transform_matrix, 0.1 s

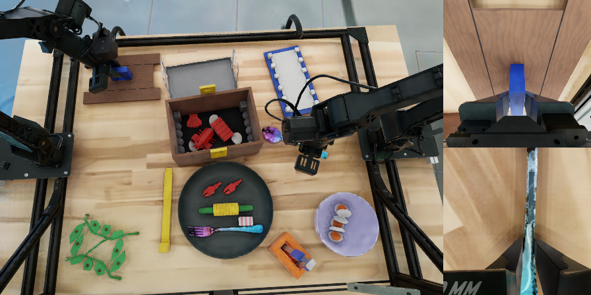R -7 -258 14, 0 0 -100, 91 -42 0, 10. L 246 280 45, 1 -47 -88, 100 2 -1, 18. Camera -201 -3 748, 27 -1 -96, -5 -100 0
right matrix: 0.420 0.908 0.001 -0.007 0.908 -0.420 0.001 -0.258 0.001 0.001 -1.000 0.014; gripper: 0.010
left matrix: -0.022 1.000 0.006 0.246 0.881 0.022 -0.472 0.280 -0.472 -0.005 -0.881 0.045; gripper: 0.018

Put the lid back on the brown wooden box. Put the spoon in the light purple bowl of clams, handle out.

right matrix: 0.395 0.919 0.001 -0.007 0.919 -0.395 -0.007 -0.259 -0.006 0.004 -1.000 0.032; gripper: 0.000
left matrix: -0.025 1.000 0.006 0.245 0.881 0.025 -0.472 0.280 -0.472 -0.006 -0.882 0.071; gripper: 0.000
